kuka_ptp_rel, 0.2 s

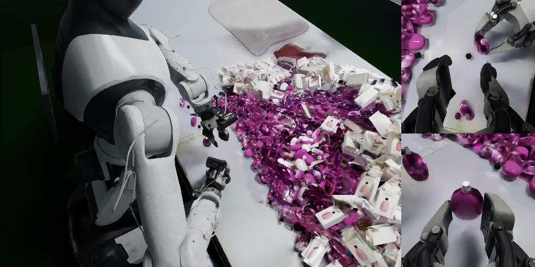R joints 69 22 -128 -101 -58 0 -38, 251 -211 55, 69 69 -24, 71 -71 0, 37. L joints 37 -71 -7 -107 45 5 -47, 272 -148 133, 14 -69 -71, -98 -21 0, 34. Camera -25 -573 919, 25 52 -82, 90 -45 0

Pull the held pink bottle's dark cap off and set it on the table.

R: PTP_REL {A1 0.96, A2 1.75, A3 -0.54, A4 2.02, A5 -1.04, A6 -0.76, A7 -0.24}
R: GRIP(0.0)
L: PTP_REL {A1 -0.42, A2 1.44, A3 -0.63, A4 -1.81, A5 -0.72, A6 -0.12, A7 -0.68}
L: GRIP(35.5)
